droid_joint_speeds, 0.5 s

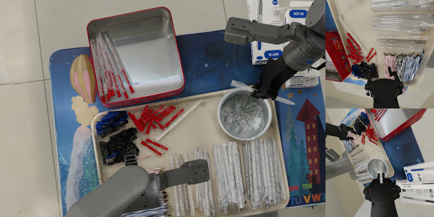R joints 33 37 -58 -70 7 39 67, 341 -163 116, -24 39 -89, 87 -32 -37, 9. L joints 1 26 60 -93 46 55 -42, 212 107 26, 20 2 -98, -98 -8 -20, 45. Camera 158 52 1198, 15 -2 -99, -11 -99 0

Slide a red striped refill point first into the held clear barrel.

[0.00, 0.00, 0.00, 0.00, 0.00, 0.00, 0.00, 1.00, 0.03, -0.03, -0.03, 0.06, -0.01, -0.05, 0.07, 1.00]
